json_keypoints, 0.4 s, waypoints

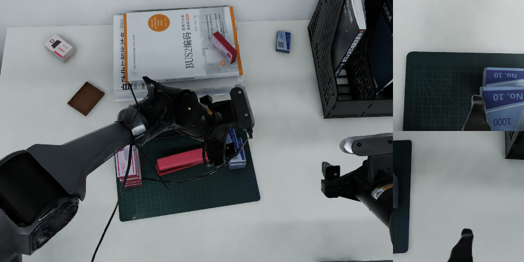R 200 -287 175, 61 4 -79, 6 -100 0, 74. L 291 -88 83, 7 -47 -88, -99 -15 0, 53. Camera -3 -10 854, 38 -2 -93, -3 -100 0
{"right": {"points": [126.3, -291.4, 270.1, 196.5, -240.3, 174.9, 202.6, -334.0, 175.4]}, "left": {"points": [281.6, -30.9, 187.9, 254.5, -93.2, 82.4, 326.6, -82.1, 82.6]}}

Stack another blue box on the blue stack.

{"right": {"points": [126.3, -291.6, 270.0, 196.5, -241.0, 174.8, 202.5, -333.5, 175.3]}, "left": {"points": [279.5, -37.1, 186.4, 255.2, -100.8, 82.1, 321.5, -91.0, 82.3]}}
